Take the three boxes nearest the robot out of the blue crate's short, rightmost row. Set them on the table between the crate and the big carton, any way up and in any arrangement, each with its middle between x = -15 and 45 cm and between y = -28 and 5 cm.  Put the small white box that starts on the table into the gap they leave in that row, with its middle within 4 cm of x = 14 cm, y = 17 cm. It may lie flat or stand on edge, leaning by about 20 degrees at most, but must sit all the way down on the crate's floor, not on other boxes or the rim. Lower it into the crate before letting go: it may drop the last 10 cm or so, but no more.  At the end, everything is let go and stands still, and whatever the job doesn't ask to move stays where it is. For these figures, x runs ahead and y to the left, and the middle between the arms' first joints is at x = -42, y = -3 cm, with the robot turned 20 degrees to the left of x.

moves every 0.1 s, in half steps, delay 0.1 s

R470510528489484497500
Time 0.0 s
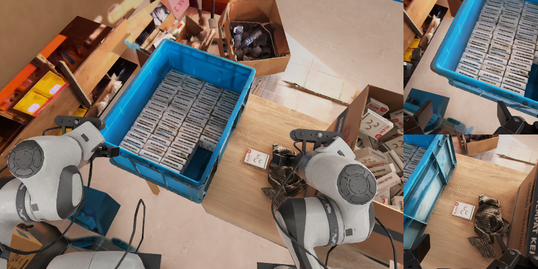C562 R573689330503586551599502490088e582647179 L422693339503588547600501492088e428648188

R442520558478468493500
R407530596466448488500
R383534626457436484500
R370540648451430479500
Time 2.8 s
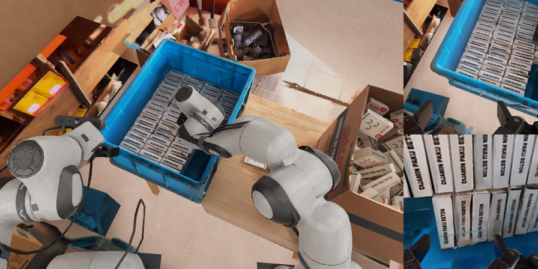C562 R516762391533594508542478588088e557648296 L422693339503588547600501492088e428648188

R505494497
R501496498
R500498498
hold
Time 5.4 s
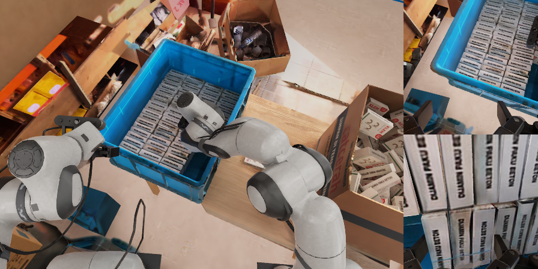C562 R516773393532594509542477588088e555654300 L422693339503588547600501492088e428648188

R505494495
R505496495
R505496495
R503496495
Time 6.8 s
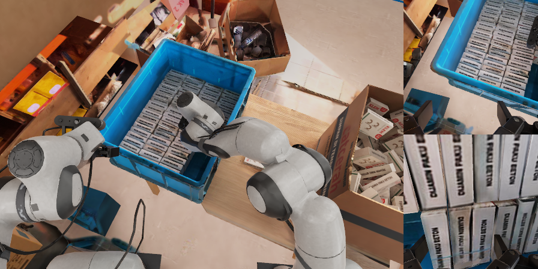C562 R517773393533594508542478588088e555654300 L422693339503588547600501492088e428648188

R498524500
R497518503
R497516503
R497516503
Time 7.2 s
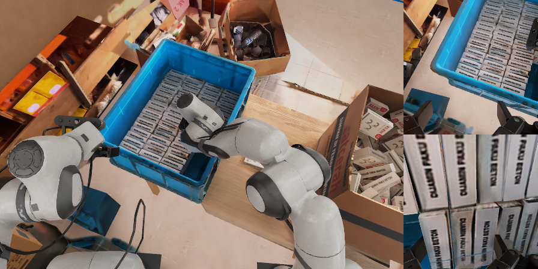C562 R517775392534594508542478588088e555655300 L422693339503588547600501492088e428648188

R497516503
R497516503
R495514503
R494512501
R496508501
R498504500
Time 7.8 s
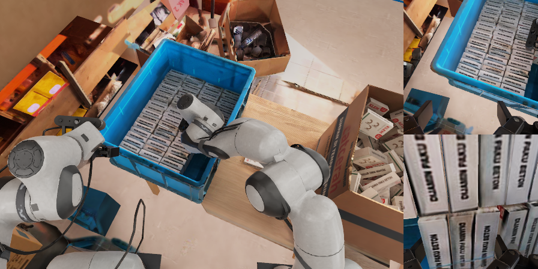C562 R517777393533594508541478588088e555655301 L422693339503588547600501492088e428648188

hold
R500496500
R500496500
R500494500
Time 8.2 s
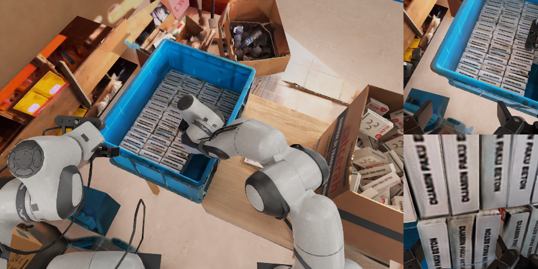C562 R517777393533594508542478588088e555656301 L422693339503588547600501492088e428648188

R500494500
R502494500
R502496500
R502496500
R502496500
R501504496489500505500
R500514494478500510500
R500518492472500513500
R500522492468500514500
R496520493474500511500
R493518496481498507500
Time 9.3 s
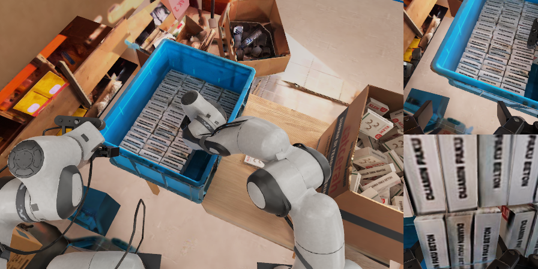C562 R518778392529596502543485589088e556657302 L422693339503588547600501492088e428648188

R491514496485498506500
R490512494487498505500
R490508494489500505500
R490504494489500505500
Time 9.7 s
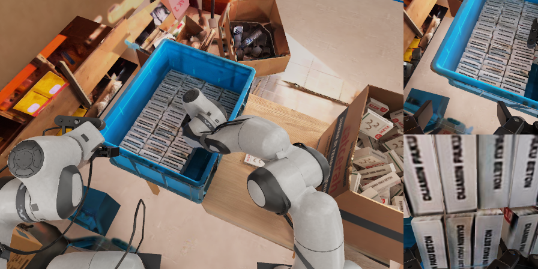C562 R518779392529596499543488590088e556658304 L422693339503588547600501492088e428648188

R491502498491500504460
R491500498491500504460
R493502498493500504460
R495506497493500504460
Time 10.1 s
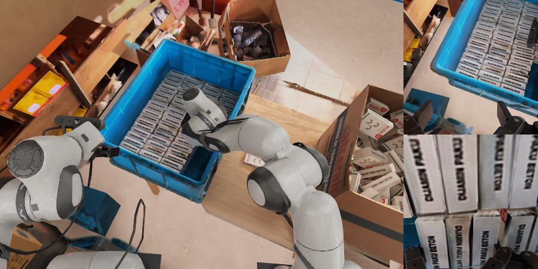C562 R517778392528596497543490590075e557659304 L422693339503588547600501492088e428648188

R495510497495498503460
R495510497495498503460
R495510497495500503460
R495510497
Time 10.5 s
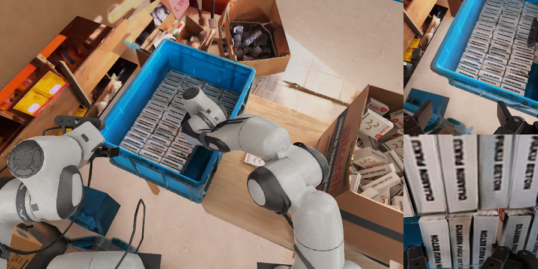C562 R517778392528596496543491590073e557659304 L422693339503588547600501492088e428648188

R495510497
R495510497
R495510495
R495510495
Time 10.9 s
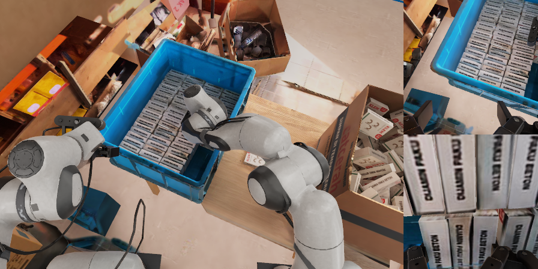C562 R517778392527596495543493590073e557659305 L422693339503588547600501492088e428648188

R495510495
R495510495
R495510495
R493482496
R490454494
R490426492
R492400494
R499376494
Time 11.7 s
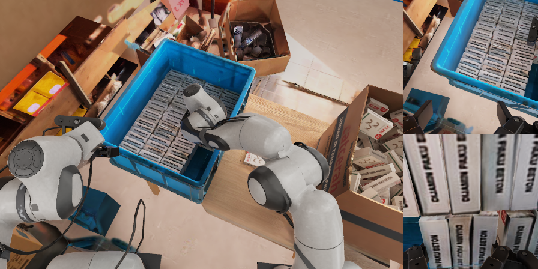C562 R516776391526596493543495590073e557659304 L422693339503588547600501492088e428648188

R501362496
R493336496506500500490
R484318496507500502490
R474298496508500506490
